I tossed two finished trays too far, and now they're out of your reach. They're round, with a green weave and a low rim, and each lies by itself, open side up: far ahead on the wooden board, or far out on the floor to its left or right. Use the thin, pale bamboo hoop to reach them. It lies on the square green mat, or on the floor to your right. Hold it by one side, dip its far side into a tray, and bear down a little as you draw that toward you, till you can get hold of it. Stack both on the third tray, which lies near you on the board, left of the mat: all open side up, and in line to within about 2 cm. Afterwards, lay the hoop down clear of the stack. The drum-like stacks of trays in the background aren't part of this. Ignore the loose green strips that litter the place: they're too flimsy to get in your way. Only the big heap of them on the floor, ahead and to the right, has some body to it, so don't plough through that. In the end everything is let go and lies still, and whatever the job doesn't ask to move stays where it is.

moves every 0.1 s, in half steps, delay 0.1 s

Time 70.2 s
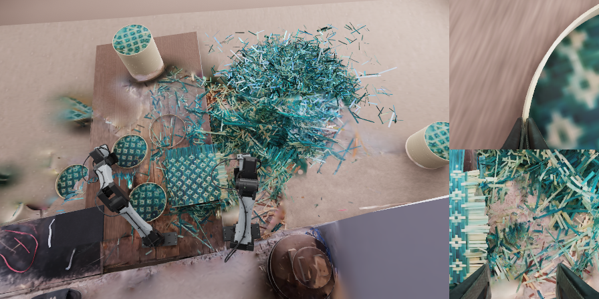C570 R510787329493587549599501513050 L302859372475582551590499544003

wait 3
L504484494
L509466488500500502498
L517438477502498502498
L524410465
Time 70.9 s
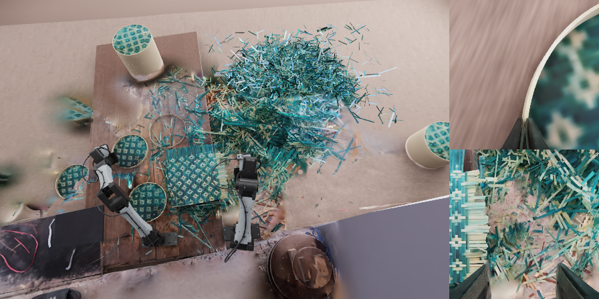C570 R510787329493587549599501513050 L303859371476582551590499544003

L535376446
L537346438506498506498
L546348418506502506498
L553364401502506504498
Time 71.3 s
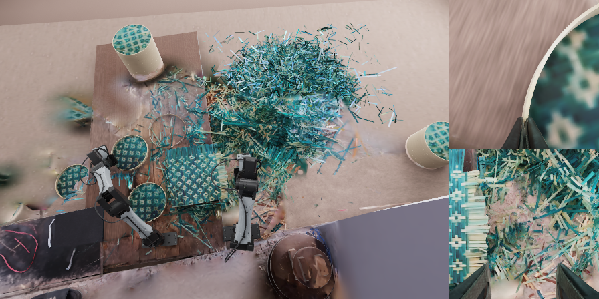C570 R510787329493587549599501513050 L308845364476583551590499543003

L559406377496518500498
L561440363492526498498
L568478351490542497498
L576500350492554498498
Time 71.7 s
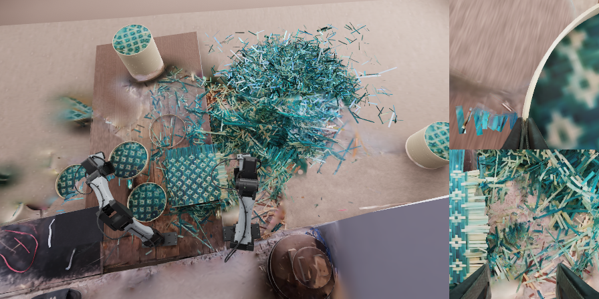C570 R510787329493587549599501513050 L316831346480583552593499537003

L586514358498564498498
L593520367504570500498
L594528389512568501498
L591534407516564501498
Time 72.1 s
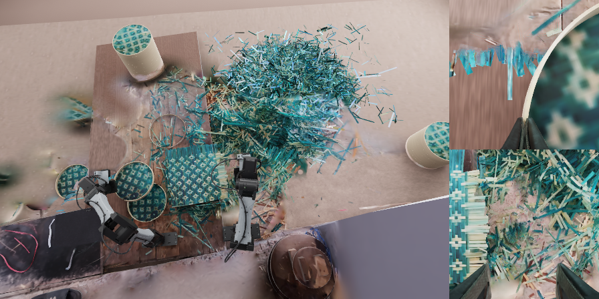C570 R510787329493587549599501513050 L327836320499585552600497509003

L578538434518554503498
L565542453518544503498
L545538476516530503498
L528534494514520505498
